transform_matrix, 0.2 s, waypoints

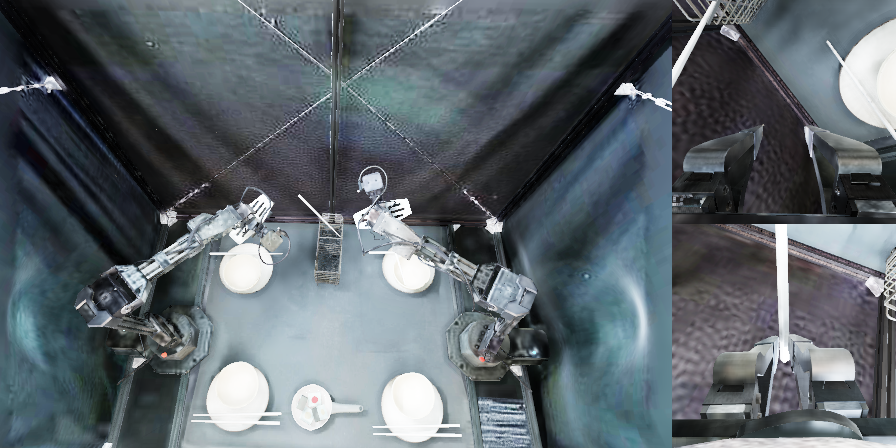R 334 -145 270, 61 -13 -79, -18 94 -29, 6. L 324 214 206, 43 -16 -89, -66 62 -43, 39. Camera -206 5 1248, 45 -1 -89, 2 -100 2
right matrix: -0.774 -0.184 0.606 0.334 -0.322 0.938 -0.126 -0.145 -0.545 -0.293 -0.785 0.270; gripper: 0.006
left matrix: -0.619 -0.660 0.426 0.324 -0.770 0.617 -0.163 0.214 -0.156 -0.429 -0.890 0.206; gripper: 0.039

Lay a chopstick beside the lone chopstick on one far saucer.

right matrix: -0.704 -0.522 0.482 0.325 -0.620 0.782 -0.057 -0.144 -0.347 -0.339 -0.874 0.224; gripper: 0.000
left matrix: -0.682 -0.404 0.609 0.339 -0.622 0.758 -0.194 0.158 -0.383 -0.511 -0.769 0.224; gripper: 0.040
